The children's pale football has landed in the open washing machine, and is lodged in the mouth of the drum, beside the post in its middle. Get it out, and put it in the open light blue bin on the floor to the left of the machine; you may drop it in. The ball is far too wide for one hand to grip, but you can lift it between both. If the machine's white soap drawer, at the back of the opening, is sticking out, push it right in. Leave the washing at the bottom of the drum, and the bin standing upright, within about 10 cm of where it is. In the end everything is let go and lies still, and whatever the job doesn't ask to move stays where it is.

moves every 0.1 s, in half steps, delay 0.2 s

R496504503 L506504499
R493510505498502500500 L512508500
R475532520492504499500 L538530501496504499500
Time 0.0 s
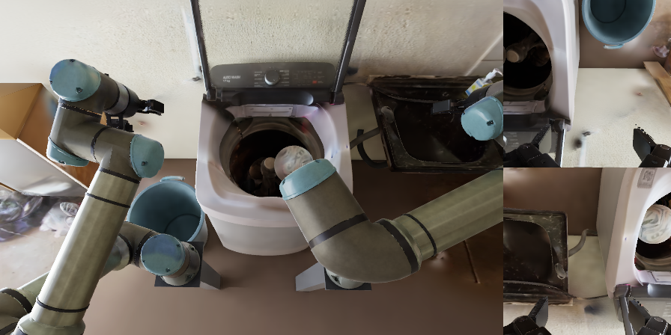C562 R639656383499587549400500499087 L416658384502588548400501502088

R458552532488508498500 L563548501492506499500
R438578549482510499500 L595574501490510497500
R429592557480514499500 L611586500488512500500
R420602564478514499500 L621598499488512498500
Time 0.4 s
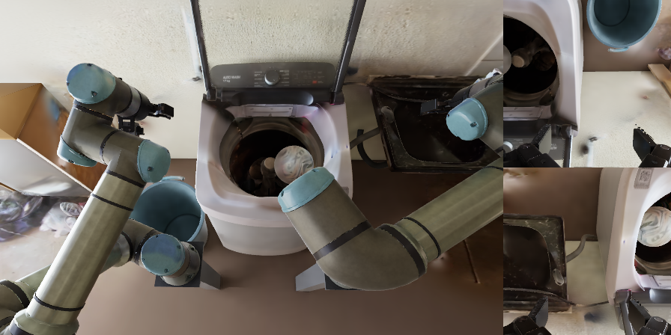C562 R632665388502590543400501503087 L426665384504590544400502506088

R420604562478514499500 L621598501486512498500
R420604562478514499500 L621600501488512498500
R422604560478514499500 L621598501488512498500
R422604560479514497500 L619600499488512498500
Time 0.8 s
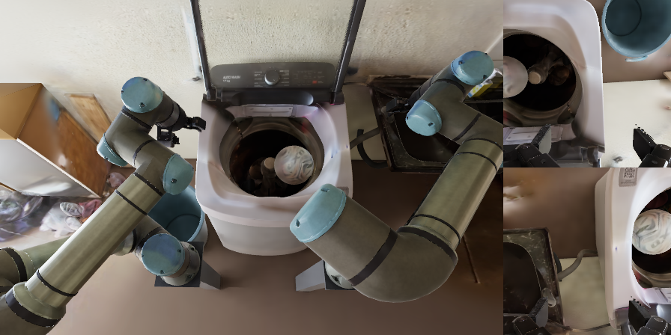C562 R618684399506596529401502512087 L449683384508593536401504513088

R421606558479514497500 L619602501486512498500
R419608558480514499500 L619604501488512500500
R421608556480512499500 L617604501488512500500
R423606555482512499500 L613606500488510498500
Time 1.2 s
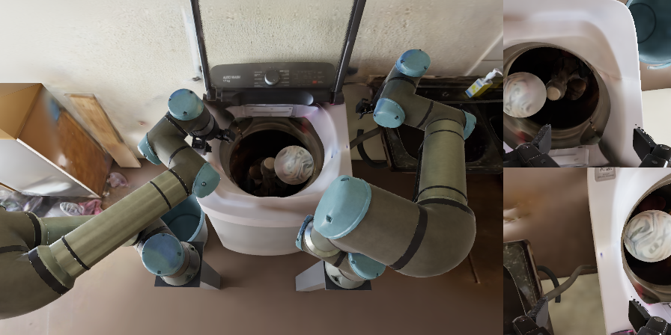C562 R603703410509598515402506521087 L471701384512595528402506520088

R423608555482512499500 L613608500488510498500
R423610555482512499500 L613610500490510497500
R423610553482510499500 L611610502490510499500
R424612551484510498500 L607612503490510499500
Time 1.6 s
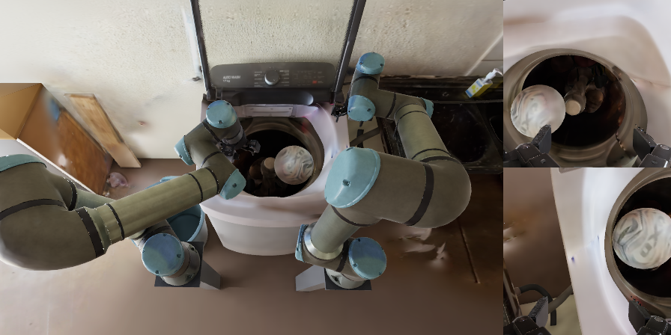C562 R589723420510599502404509527087 L492721385515597520404509526088

R424612549486510498500 L606612505490510499500
R426614547488510500500 L604616505490508497500
R426616545488508500500 L602618506490508497500
R427618541488508500500 L598622506492506499500
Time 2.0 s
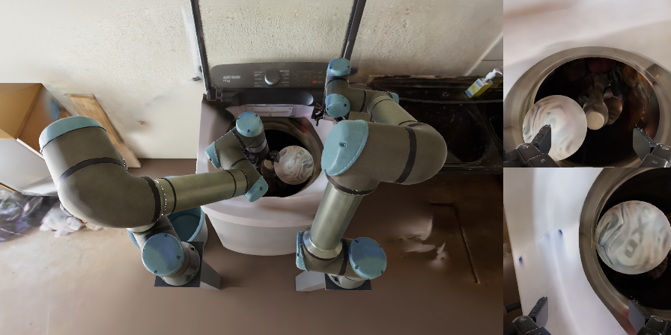C562 R575744429511599491406513532087 L511742385516598513406512532088

R427620539490506499500 L592624509494508499500
R436612531492504499500 L578620509494506499500
R441606527494504499500 L568614509496504499500
R456582518 L549588507
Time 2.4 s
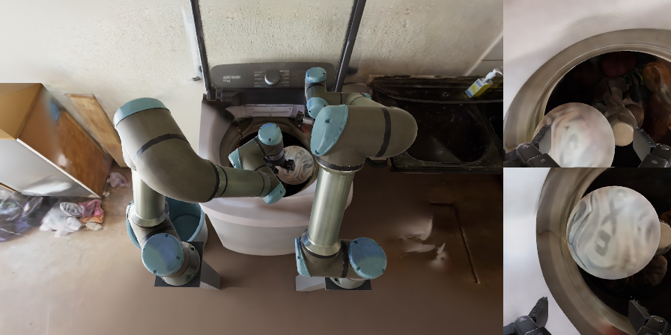C562 R562765436511598484408516535087 L528764387518598507407514535088

R465564513 L535570507
R481536507 L517538506
R488520504 L508522503
R496506503 L504506501
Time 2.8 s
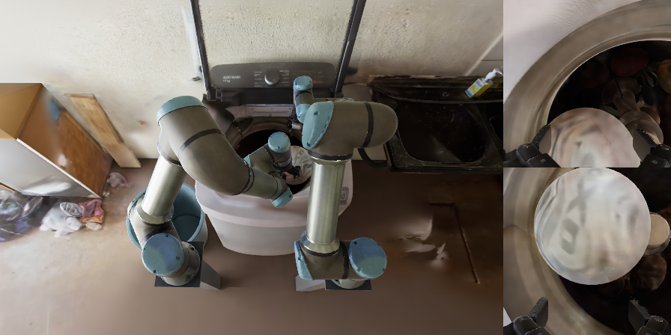C562 R556778438511598482408517536087 L535778388518598506408514535088

L502504500
hold
hold
hold
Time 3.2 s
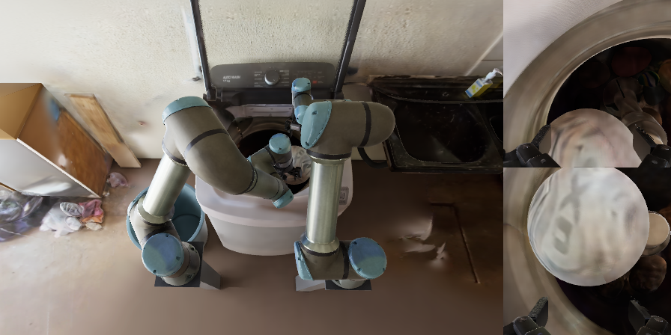C562 R556779438511598482408517536087 L535779388518598506408515535088

hold
R500506500 L502506500
R500512500 L502512500
R504536497 L508536501
R507558495500498500500 L512556502
R509578493 L516576502500498498500
R511584492 L518582501
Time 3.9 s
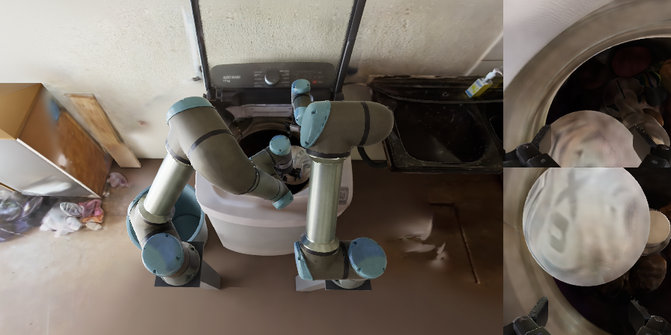C562 R556784438511598483408517536087 L536784388518598506408514535088

R513584492498498500500 L518584499
R513582490 L518580499
R511566492 L514566500
R509552495 L512552500
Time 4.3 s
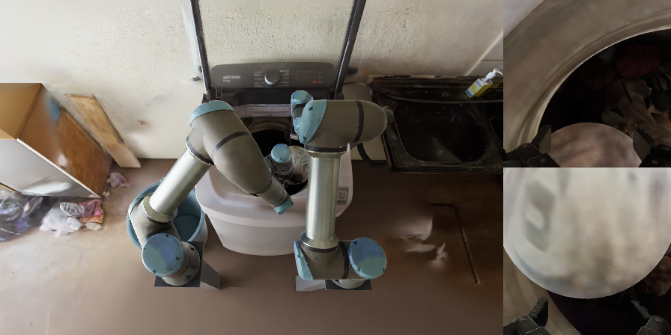C562 R557799437511598482407517534087 L539799388518598506407515535088

R508530497 L508530501
R506518497 L504516499
R501506496 L505504505
R501502492 L505502507
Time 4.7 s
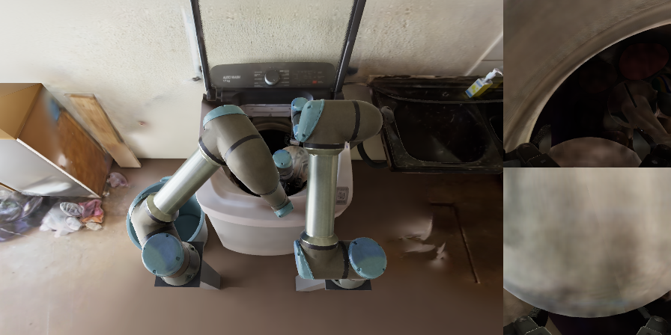C562 R558806436511598482407517534087 L540806388518598506407515535088

R498500488 L506500511
R499498490 L503498510
R499494494 L503498510
R499494496 L503496506
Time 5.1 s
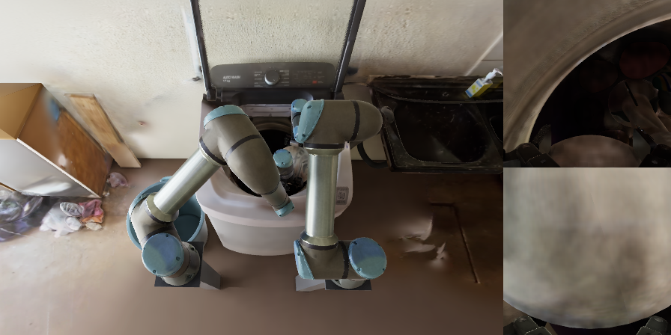C562 R558807435511598482408517534087 L541807389518598507407515535088

R499494496 L503496506
R499494494 L503494508
R499494496 L503494508
R499498494 L503494508
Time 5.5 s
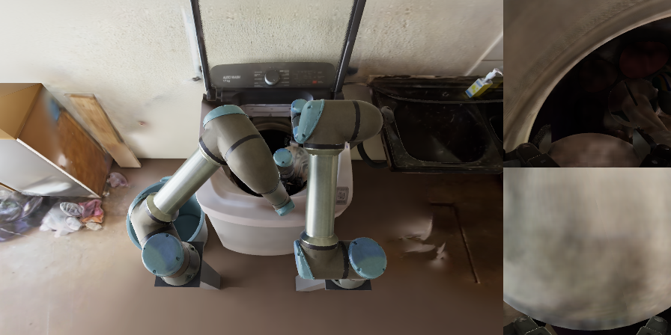C562 R558806435511598483408517534087 L541807389518598506407515535088

R497500494 L503494508
R497500496 L503494508
R499500494 L503494508
R499500494 L503494508
R499500494 L503494508
R499500494 L503494508
R499500494 L503494508
R499500494 L503494508
R499500494 L503494508
R499500494 L503494508
R499500494 L503494506
R499498494 L503492506
R499496494 L503490508
R499484494 L503478508
R499474494 L503468506
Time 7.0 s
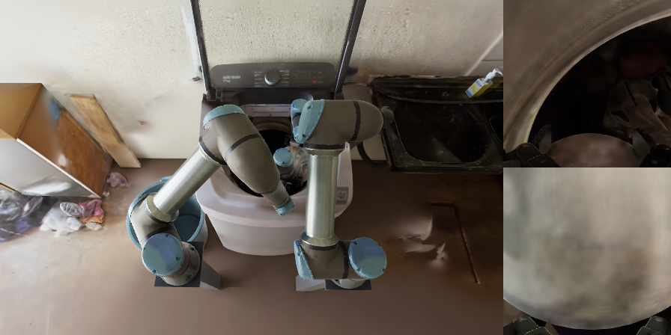C562 R558806435511598483408517534087 L541807390518598506407515535088

R497452494 L501444506
R495436495 L499428506
R489410495500500502500 L495404507502498502500
R485396496501500504500 L489392508503498504500
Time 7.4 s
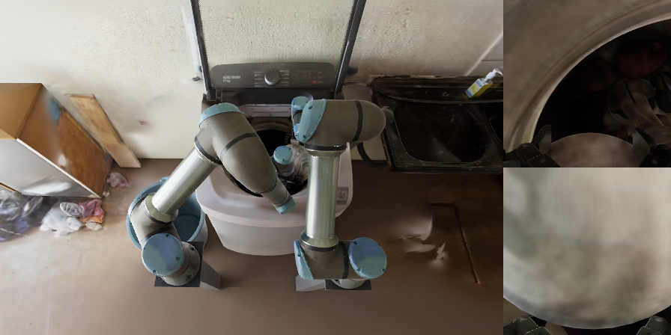C562 R558798435511598483408517534087 L541799390518598506407515535088

R475384495503500508500 L479378507503500508500
R467380495501500510500 L471372508505500507500
R453378497504500514500 L459372510506500511500
R445380498504500516500 L451376511508500513500
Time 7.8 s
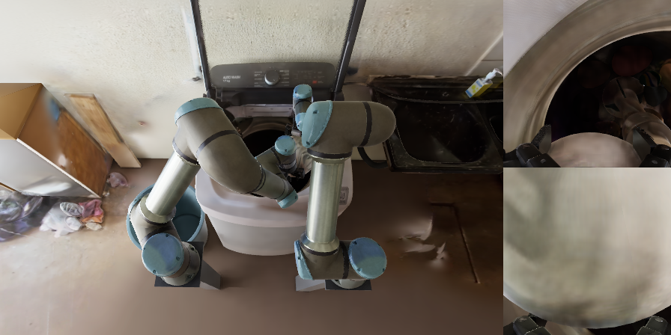C562 R554778435508599485407513535087 L537779390513599507407510535088

R431386500507502519500 L437382511508502517500
R423392499507502523500 L427386512511502519500
R409400501508502527500 L415394512511502523500
R401406500510500529500 L407400513514502526500
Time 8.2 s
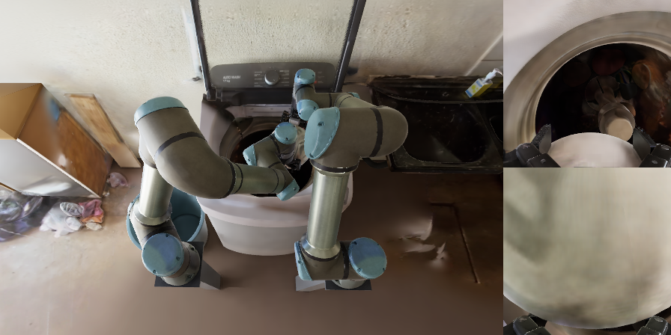C562 R543757436497599489407501536087 L525758391502599511407498536088

R389418502510500531500 L395412513514502530500
R383424501513502533500 L389418514515502532500
R375436502511502537500 L383430513515502532500
R371440502513502536500 L379436513515502534500
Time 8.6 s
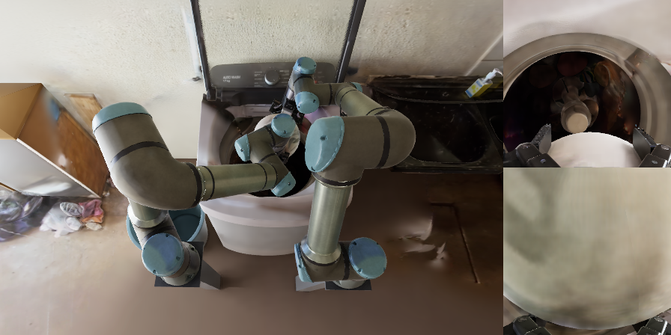C562 R525742437478597497409480536087 L506742393483597519409478536088

R371452502513502536500 L377448514515502534500
R375456502513502536500 L381454513515502534500
R395470499510500531500 L403468512514502526500
R415478498508500525500 L422476509511502521500
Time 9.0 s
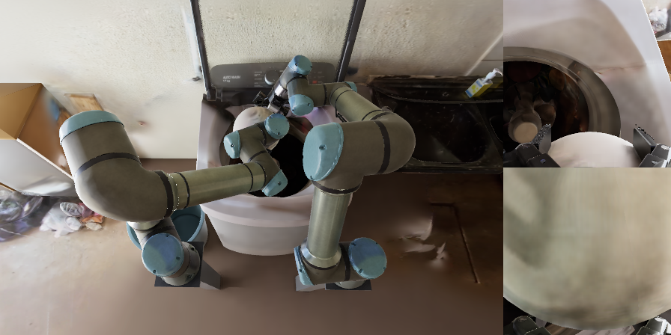C562 R503732439456590506416457534087 L483732394463589527417455534088

R449490495504500514500 L456486506506502511500
R469494494501500508500 L479490505503502508500
R485498494 L497496505
R489500493 L501496504
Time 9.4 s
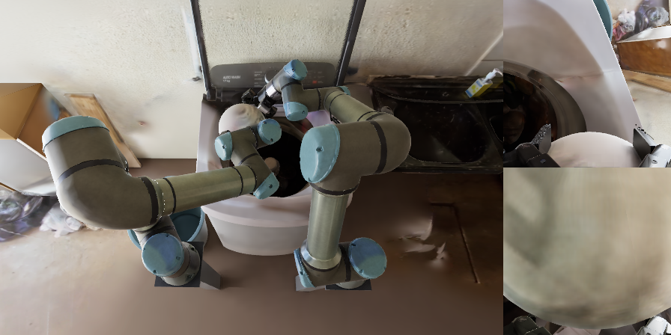C562 R492729439447584510422447532087 L473729395454583531423445532088

R491500493 L505498503
R491498493 L505498503
R493498493 L505498503
R493498493 L505496503
R493498493 L505498503
R493498493 L505498503
R493498493 L505498503
R493498493 L505496503
R493498493 L505496503
R493498493 L505496503
R493498493 L505498503
R491498493 L502496502
R489498492 L500496502
R474492486498502502500 L481492497502504498500
R463488481498504502500 L467488495502506498500
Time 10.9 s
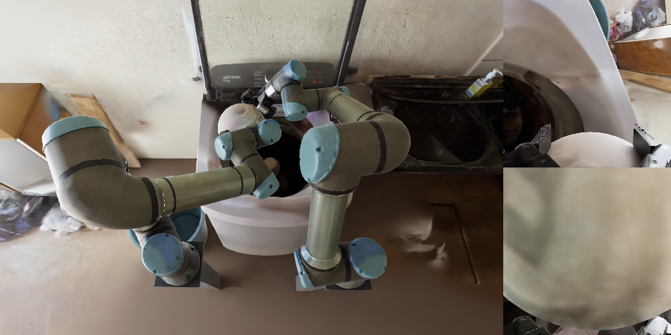C562 R492729439447584510422447532087 L472729395453583532424444532088

R437482471498508500500 L436480487501510496500
R422476465498512498500 L417476482499512496500
R396472452498514498500 L385472474497516496500
R385470448496516499500 L372470470497516494500
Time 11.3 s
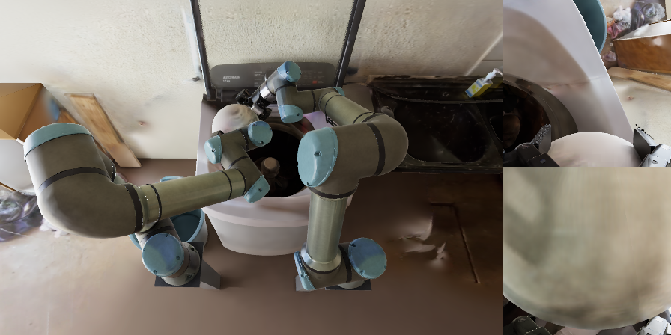C562 R483727436448584512423447537087 L461727393456583534425445537088

R373474443495514497500 L362472465497516494500
R368476442495514495500 L359476461497516492500
R366488438493512495500 L359482460495514493500
R364492439491512495500 L359488458493512491500
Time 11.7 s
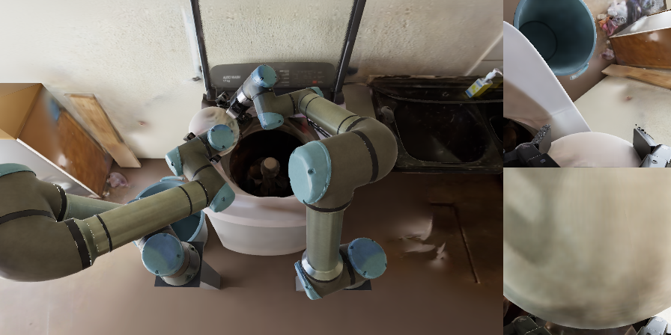C562 R462723427452586515426451546087 L436722386461585536428448545088

R364502439489510493500 L362496455490510489500
R364508437489508492500 L362504453490510489500
R363522435486504490500 L368514450488506488500
R363530435484502490500 L369522448486504488500
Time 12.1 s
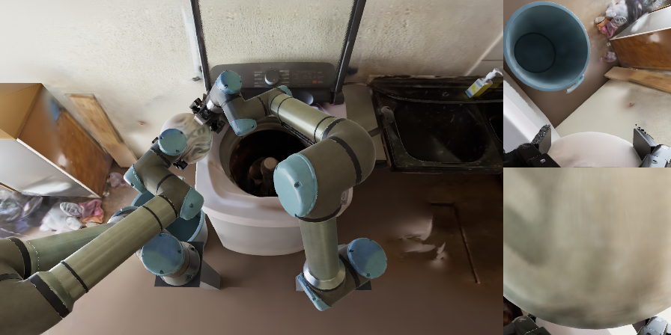C562 R438723416457589513428457554087 L409722378469589533428455553088

R364544437482498488500 L375532445484500486500
R366554436482496488500 L379542445484498486500
R372570439482494488500 L389560445482496484500
R378584441482494488500 L394572448482496484500
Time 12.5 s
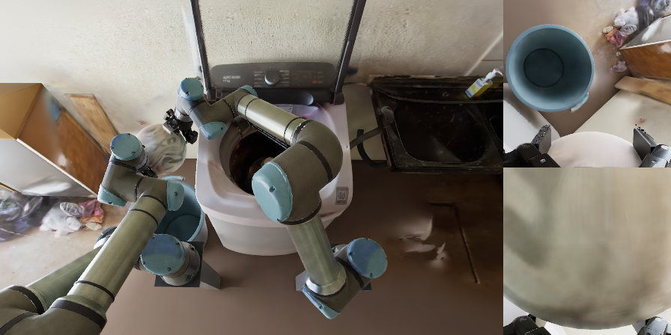C562 R414731406464593504425468558087 L385727367476594524426466557088

R394600448482494490500 L409590456484496486500
R404610453484494490500 L418602461486496490500
R424626460487496492500 L435620469491496491500
R434632463489496493500 L444628474491498491500
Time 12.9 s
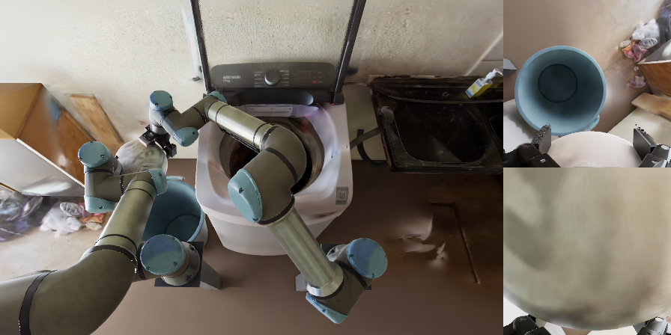C562 R395749397471595493421480558087 L367743358482598513421478558088

R452638473492498497500 L463636481495498493500
R460638477494498499500 L472634488495500495500
R476624485 L485622494
R482610486 L492610497
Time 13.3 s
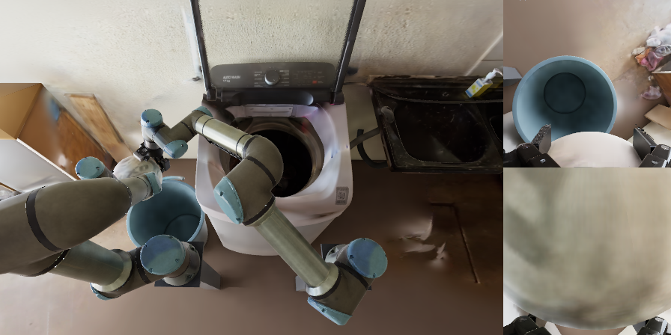C562 R385774393474596488420486558087 L358767354486599508420484557088

R489578492 L498580500
R491558491 L500562500
R493528493 L502530502
R495514495 L503518504
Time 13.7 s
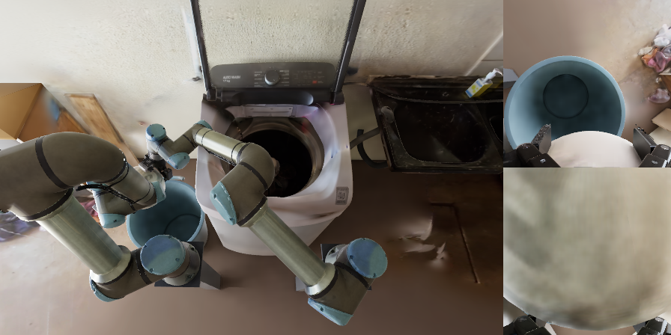C562 R384791392475596487420487558087 L356783353486599507420485558088

R496500499 L500502502
R498500502 L500502498
R508500515 L490496485
R518502530 L482494474
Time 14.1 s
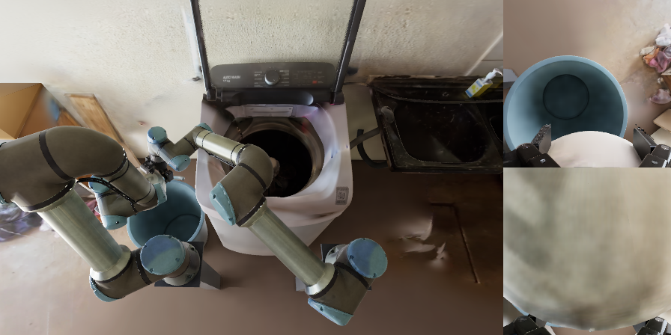C562 R384793392474596487420486558087 L356786353487599507420485558088

R523504533 L477494469
R520504527 L482494474
R512504514 L490496487
R507504507 L497498494
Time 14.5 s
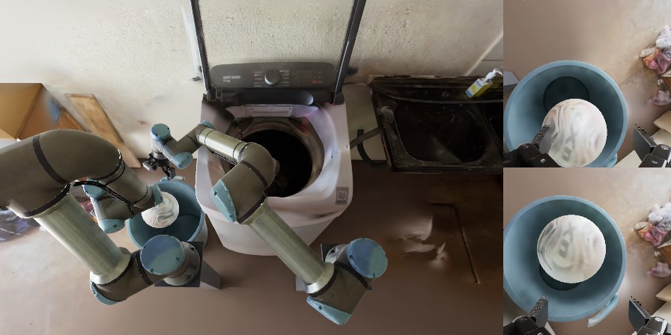C562 R386793397474596487419486558087 L353785348487599507420485558088

hold
hold
hold
hold
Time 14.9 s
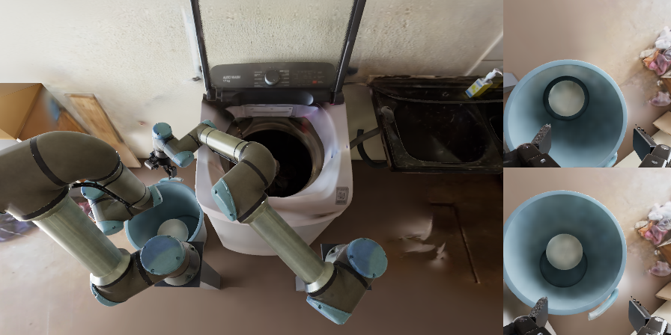C562 R387793397474596487420486558087 L352785347487599508420485558088

R502492502 L500494500
R503484504 L498488500
R505448507 L495464497
R506416513 L495444493
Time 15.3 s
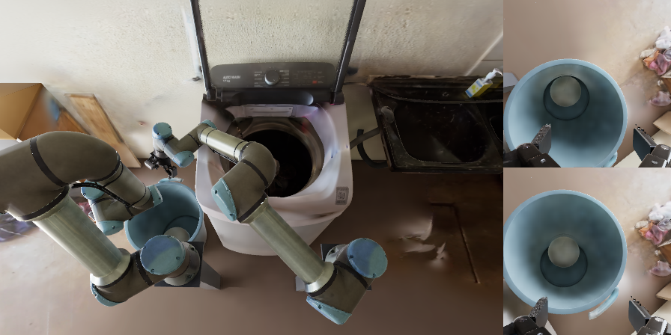C562 R388793397474596487419486558087 L353784347487599507420485558088

R508394515 L493422493
R508398515 L493418491
R506424511 L491420491
R503452508 L491426493
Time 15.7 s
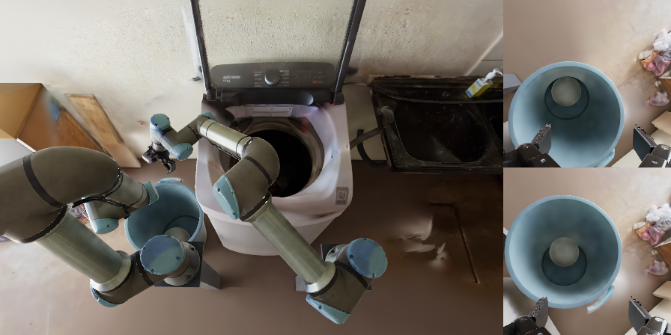C562 R389777400474596487419486558087 L352772345487599507420485558088

R501480504 L493450497
R500488502 L496468499
R500494502 L498490500
R500494502 L498494502
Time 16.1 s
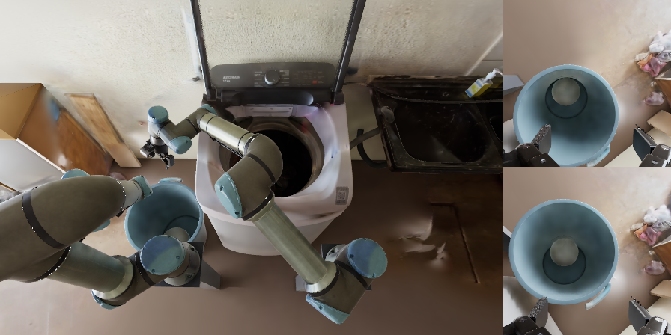C562 R390772400474596487419487558087 L351762344487599507420485558088

R498494502 L498498502
R498494500
R498494500
R498496500
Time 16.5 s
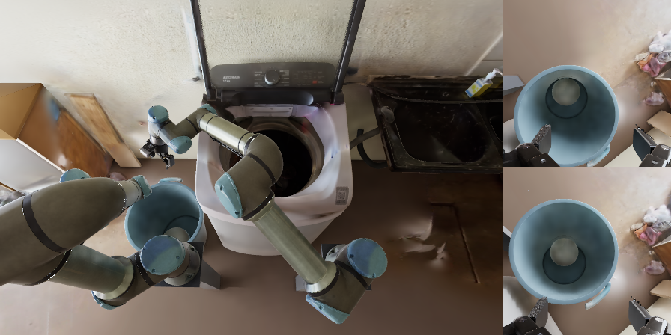C562 R390772401474596487419486558087 L351762344487599507420485558088

hold
hold
hold
hold
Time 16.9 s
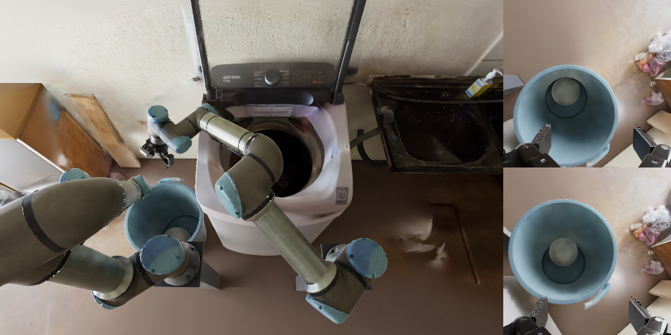C562 R389771401474596487420486558087 L350762344487599508420485558088

hold
hold
hold
hold
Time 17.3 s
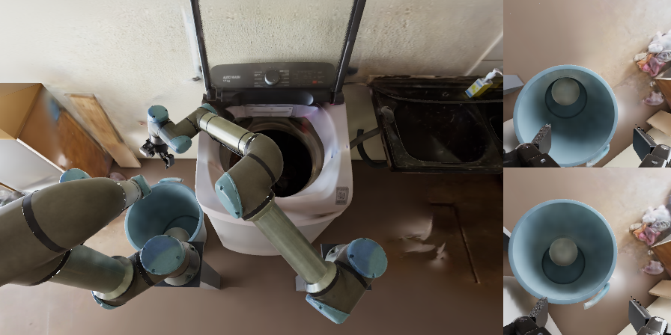C562 R389771401474596487420486558087 L350762344487599508420485558088

hold
hold
hold
hold
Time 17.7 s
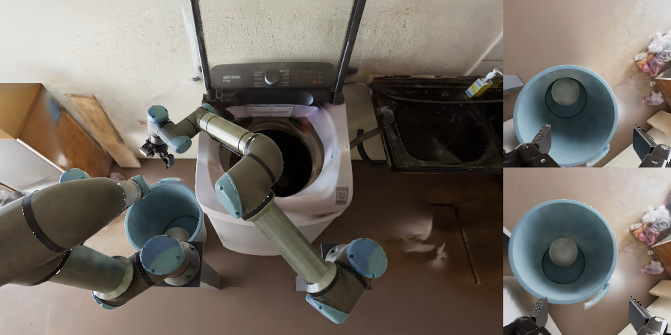C562 R389771401474596487420486558087 L350762344487599508420485558088

hold
hold
hold
hold
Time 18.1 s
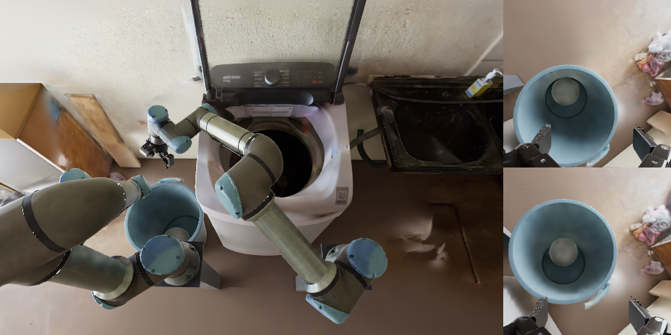C562 R389771401474596487420486558087 L350762344487599508420485558088

done
